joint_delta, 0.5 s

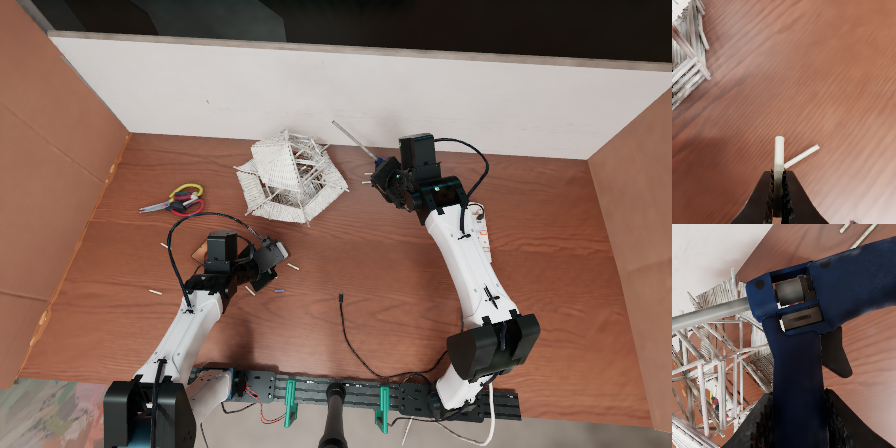R joints 18 109 107 -47 -13 57, 475 -63 263, 55 40 -74, -37 -67 -64, 23. L joints 1 74 38 -21 32 48, 306 178 112, 48 -50 -72, -79 -60 -12, 3. Camera 66 9 914, 40 3 -92, 7 -100 0

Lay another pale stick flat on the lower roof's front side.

R500500500500500500477 L415501544614301177497
